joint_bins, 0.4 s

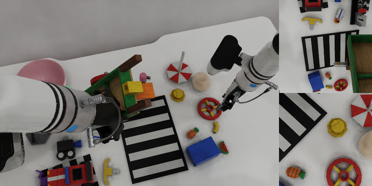R joints 42 87 -122 -64 65 71 -18, 393 -250 81, 11 10 -99, 71 -70 1, 32. L joints -58 -67 111 115 -87 -77 -161, 314 51 328, 21 -44 -87, 97 -4 26, 4. Camera 111 68 804, 45 -11 -89, -25 -97 0

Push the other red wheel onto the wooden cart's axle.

142 152 124 175 125 111 111 136 128 128 128 128 128 128 128 0
